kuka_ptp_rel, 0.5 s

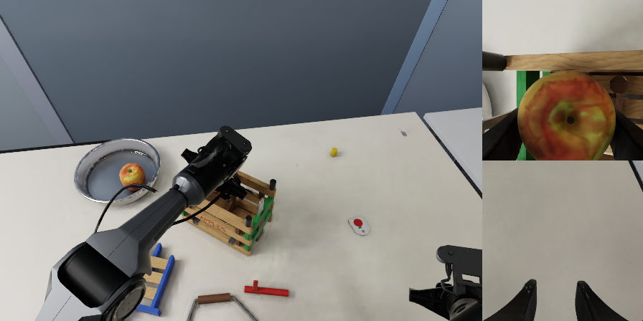R joints 17 41 -22 -40 68 47, 145 -409 139, 39 -46 -79, -41 -86 30, 28. L joints -34 130 -117 20 65 -5, 457 26 147, 48 5 -88, -56 -75 -34, 65. Camera 0 7 746, 65 -7 -76, -10 -99 0

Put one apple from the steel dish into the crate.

R: GRIP(27.9)
L: PTP_REL {A1 -0.41, A2 4.50, A3 -1.40, A4 0.44, A5 0.69, A6 -0.01}
L: GRIP(54.7)
